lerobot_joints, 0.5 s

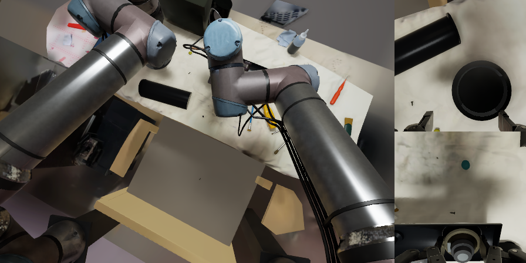R joints 104 -54 89 -142 -100 31, 704 -125 358, 33 -10 -94, 31 95 0, 52. L joints 60 -45 61 -105 -90 8, 741 118 387, 0 0 -100, 60 80 0, 88. Camera 380 -100 1000, 11 9 -99, 13 -99 -7
{"right_j1.pos": 103.6, "right_j2.pos": -53.8, "right_j3.pos": 88.5, "right_j4.pos": -141.5, "right_j5.pos": -99.7, "right_j6.pos": 30.7, "right_grip.pos": 59, "left_j1.pos": 60.5, "left_j2.pos": -45.2, "left_j3.pos": 60.6, "left_j4.pos": -105.0, "left_j5.pos": -89.8, "left_j6.pos": 8.2, "left_grip.pos": 100}

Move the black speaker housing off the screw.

{"right_j1.pos": 98.4, "right_j2.pos": -50.4, "right_j3.pos": 83.2, "right_j4.pos": -140.4, "right_j5.pos": -98.2, "right_j6.pos": 25.7, "right_grip.pos": 13, "left_j1.pos": 60.5, "left_j2.pos": -45.2, "left_j3.pos": 60.6, "left_j4.pos": -105.0, "left_j5.pos": -89.8, "left_j6.pos": 8.2, "left_grip.pos": 100}
